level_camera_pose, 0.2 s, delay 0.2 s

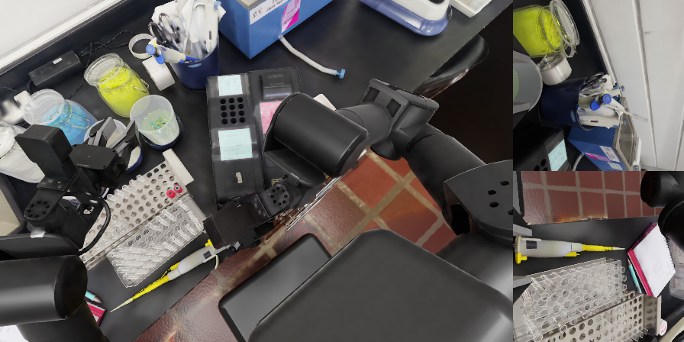R -77 558 48, -65 71 -28, -49 -10 87, 40. L -262 480 250, 15 34 93, 99 0 -15, 39. Camera 674, 0 95 32, 100 0 0
R481639262435571472451490587040 L434620312515534593599500485039

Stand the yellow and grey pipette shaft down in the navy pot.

R481640261436571471450490586039 L435620313515534593599500484038
